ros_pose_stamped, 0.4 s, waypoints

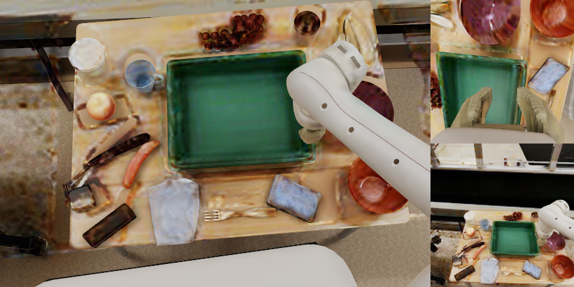R 501 -255 194, 15 -9 -99, -99 0 -15, 47. Camera 134 -12 1250, 31 -4 -95, -13 -99 0
pose: {position: {x: 0.5008, y: -0.2550, z: 0.1938}, orientation: {x: -0.702, y: 0.707, z: -0.083, w: 0.022}}
gripper: {position: 0.0469}

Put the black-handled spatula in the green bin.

pose: {position: {x: 0.5134, y: -0.1004, z: 0.1628}, orientation: {x: -0.748, y: 0.661, z: -0.056, w: 0.014}}
gripper: {position: 0.0470}
